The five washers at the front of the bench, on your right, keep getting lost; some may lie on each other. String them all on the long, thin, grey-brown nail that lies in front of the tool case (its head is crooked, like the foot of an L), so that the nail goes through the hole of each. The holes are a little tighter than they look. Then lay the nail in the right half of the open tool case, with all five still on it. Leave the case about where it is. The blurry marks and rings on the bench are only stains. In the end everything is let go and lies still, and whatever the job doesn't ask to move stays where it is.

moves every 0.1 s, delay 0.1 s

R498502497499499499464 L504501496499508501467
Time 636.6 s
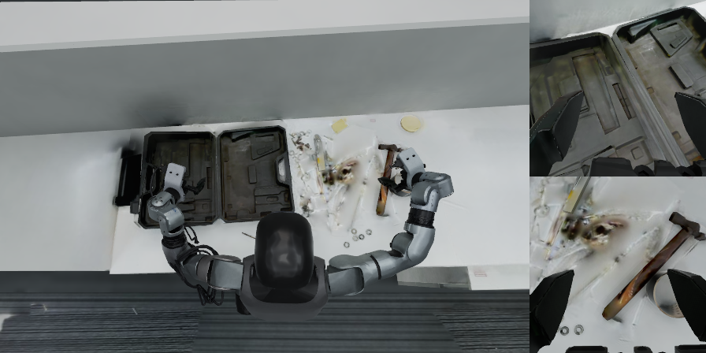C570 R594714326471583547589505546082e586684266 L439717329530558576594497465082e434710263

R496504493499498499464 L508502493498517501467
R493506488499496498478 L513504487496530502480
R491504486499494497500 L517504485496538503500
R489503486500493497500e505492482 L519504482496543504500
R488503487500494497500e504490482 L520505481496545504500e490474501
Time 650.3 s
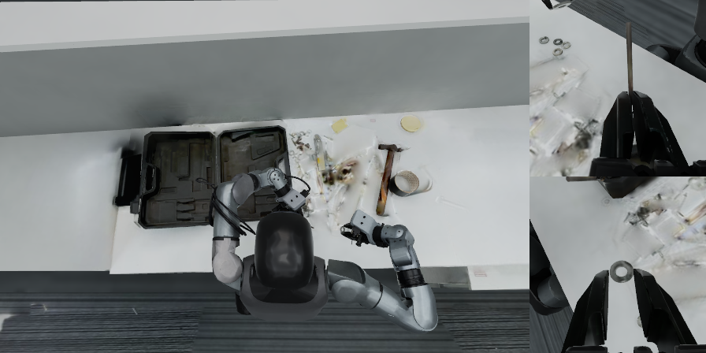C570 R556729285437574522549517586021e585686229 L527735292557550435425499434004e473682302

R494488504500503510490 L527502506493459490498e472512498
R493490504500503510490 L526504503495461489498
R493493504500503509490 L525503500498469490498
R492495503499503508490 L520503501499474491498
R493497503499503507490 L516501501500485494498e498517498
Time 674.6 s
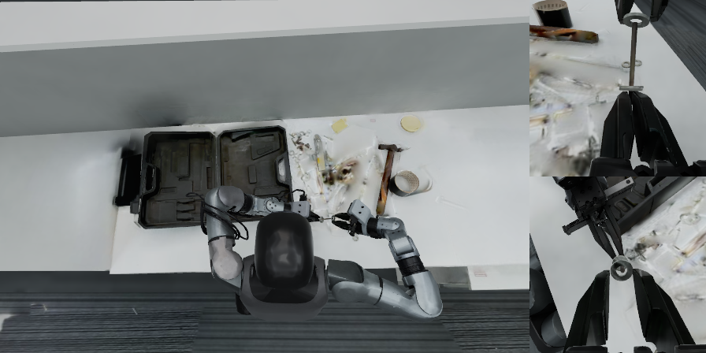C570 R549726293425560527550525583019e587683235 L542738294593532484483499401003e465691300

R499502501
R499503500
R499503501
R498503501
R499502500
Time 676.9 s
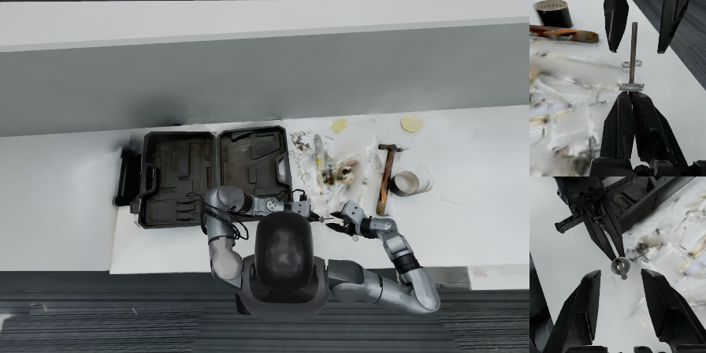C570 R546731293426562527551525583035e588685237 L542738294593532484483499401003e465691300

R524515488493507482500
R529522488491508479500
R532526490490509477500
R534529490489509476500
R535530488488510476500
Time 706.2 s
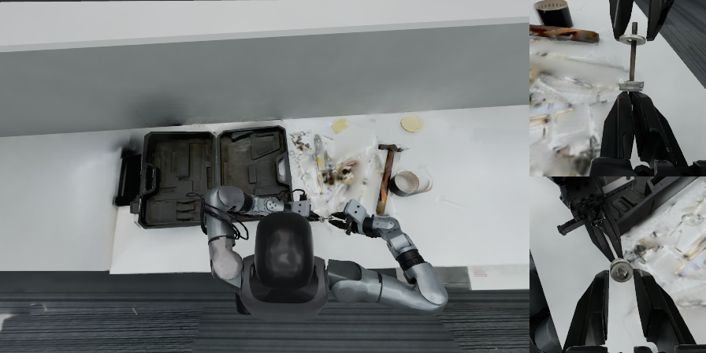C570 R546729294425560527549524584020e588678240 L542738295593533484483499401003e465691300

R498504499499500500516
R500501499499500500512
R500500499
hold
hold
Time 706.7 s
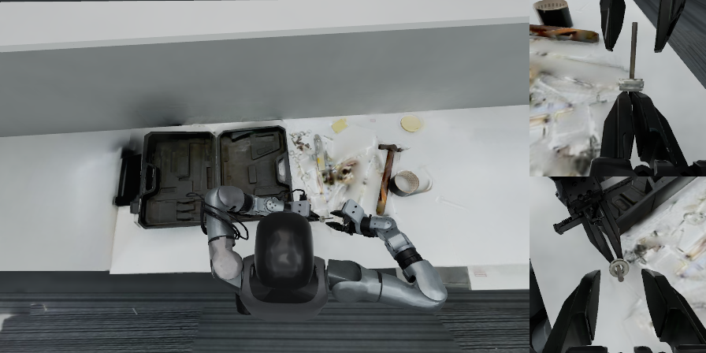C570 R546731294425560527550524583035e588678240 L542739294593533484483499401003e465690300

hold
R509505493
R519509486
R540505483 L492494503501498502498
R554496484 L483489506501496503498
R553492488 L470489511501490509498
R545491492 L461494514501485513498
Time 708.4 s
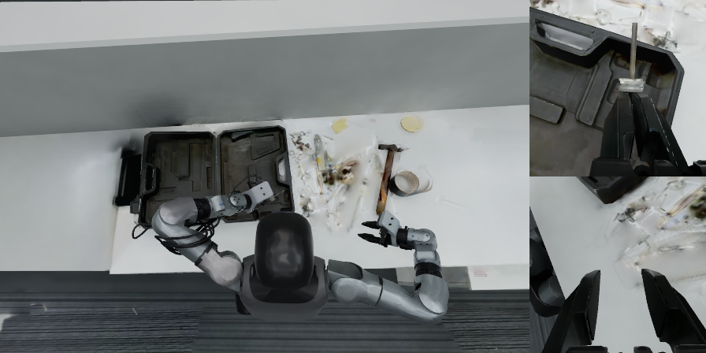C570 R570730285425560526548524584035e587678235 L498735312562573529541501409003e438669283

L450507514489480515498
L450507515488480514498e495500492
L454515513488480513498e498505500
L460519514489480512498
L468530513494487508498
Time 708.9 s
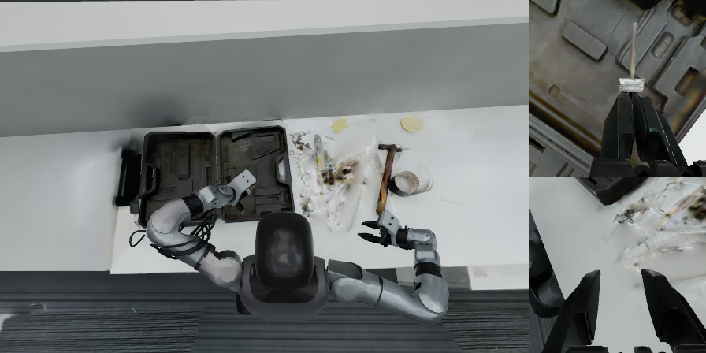C570 R570729285425560527549524584035e587678235 L478738318536588530564499423003e436668280

Re501494504 L470539513497493504498
Re501493505 L478536510500497501498
L486526509
L494517506
L496515504e499514503
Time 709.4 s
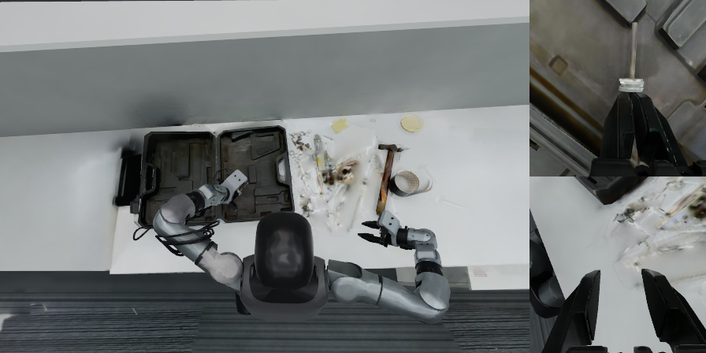C570 R570730285425560526549524584035e587676236 L470752320530591527571498429003e438674284

L496509503e498510500
L497503504
L495501503
L496501502
L497501502
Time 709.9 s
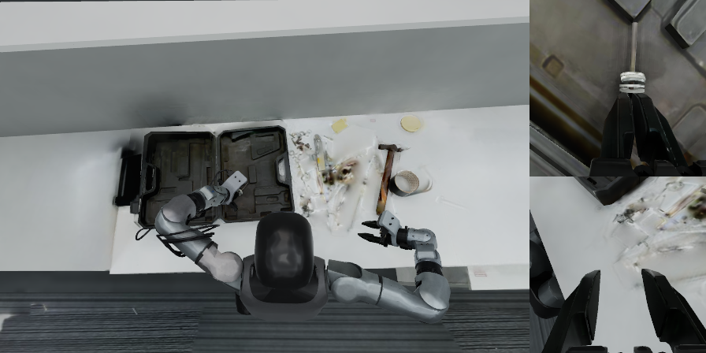C570 R570729285425560527549524584035e587676236 L470755321530591528571498429003e437677285

L497501501
L497501501
L496501501
L496501501
L496501501
L496501501
L496501501
L497501501
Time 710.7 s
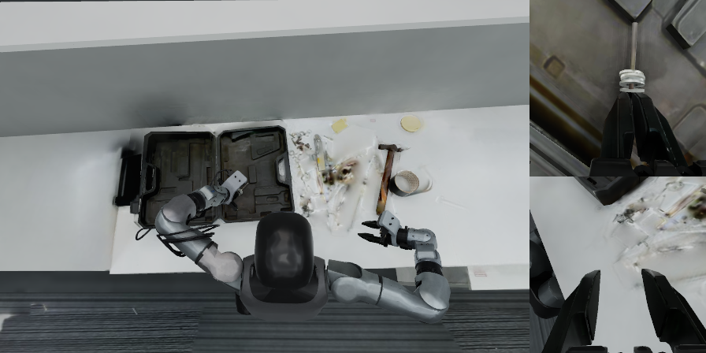C570 R570729285425560527549524584035e587676236 L470755321530591528571499429003e437677285

L498501500
hold
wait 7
L499501499500500501522
L500501499500500501522
L501500500500501500515
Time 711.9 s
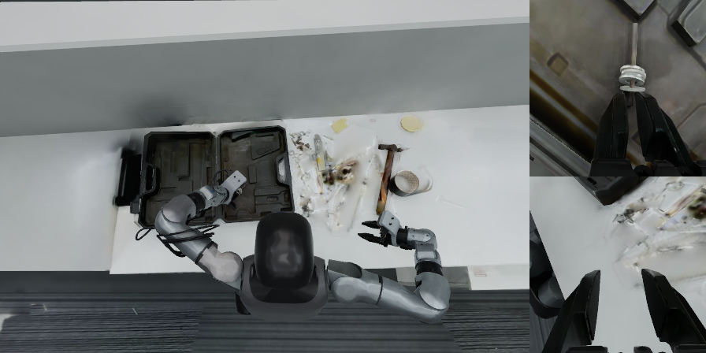C570 R570729285425560527549524584035e587676236 L469755321529591529571500430016e437677285

L502499501
L502499500
L502499500
L502499500
L502493500
L502486500
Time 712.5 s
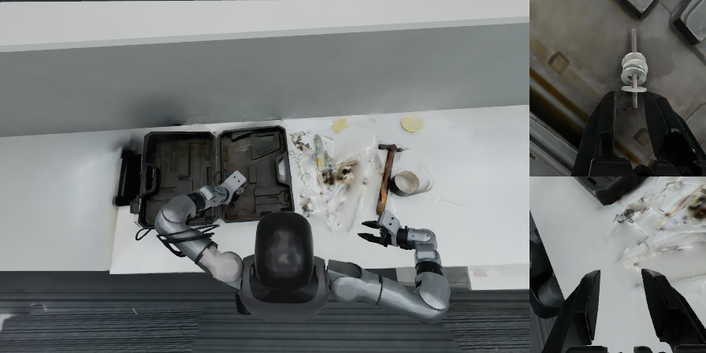C570 R570729285425560527549524584035e587676236 L468755321528592529571500430024e437676284

L503475500
L503469500
L505460496
L505455492
L506460490
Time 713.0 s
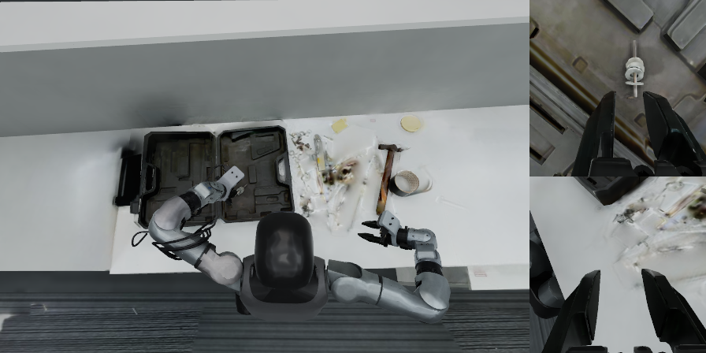C570 R570729285425560527549524584035e587676236 L467743322527591531571503430024e435671280

L505469489
L504483493e497500493
L505491497e498503498
L506496500
L505494503
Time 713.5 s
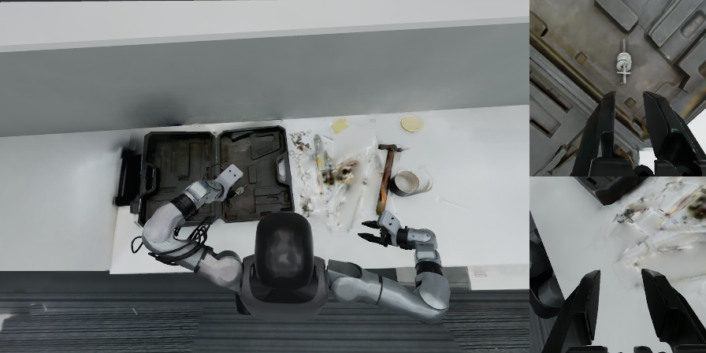C570 R570729285425560527549524584035e587676236 L467734318527592528571500430024e433669275

L504497502
L504498501
L504498501
L504497501
L504497501
L504497501
L504497501
L504497501
L503498501
L503498501
L503498501
L503498501
L503498501
L503498501
L503498501
L502499501
L502499501
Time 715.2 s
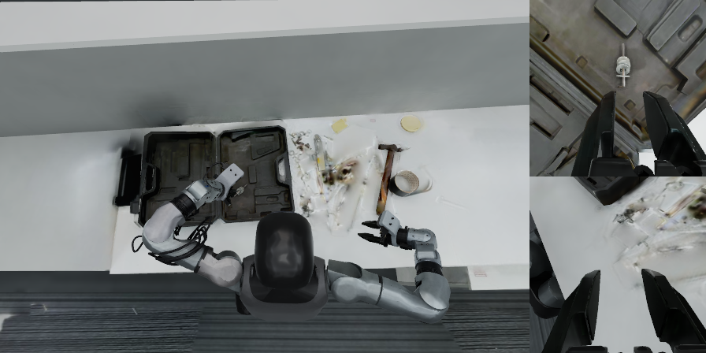C570 R570729285425560527549524584035e587676236 L468733319528592529571500429024e433668275

hold
hold
hold
hold
hold
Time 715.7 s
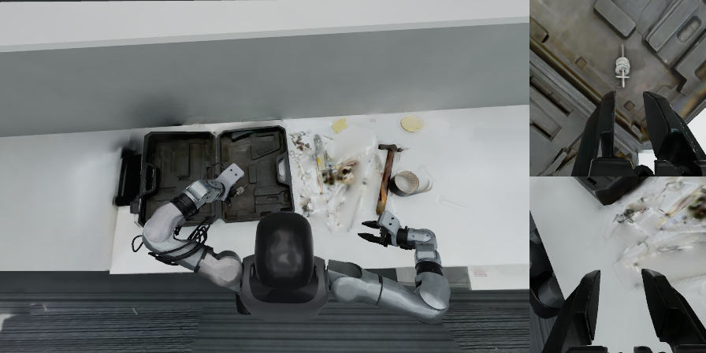C570 R570729285425560527549524584035e587676236 L469733319528591529571500429024e433668275

done
